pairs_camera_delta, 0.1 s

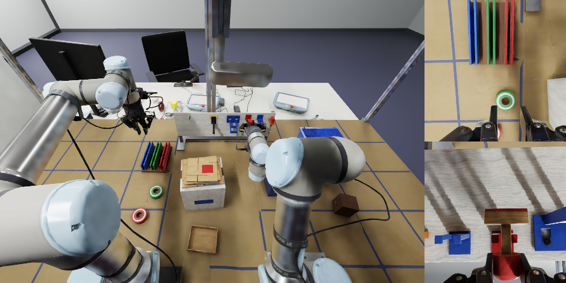R 210 -105 1010, 2 -52 85, -100 -1 2, 31. L -316 -45 831, 0 68 73, 100 0 -1, 26. Camera 926, 0 -68 -73

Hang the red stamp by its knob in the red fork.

R: position x=+1 y=-6 z=+7 rotation rx=-0.1 ry=+0.0 rz=+0.0 grip=-31 | L: position x=+0 y=+0 z=+0 grip=+1
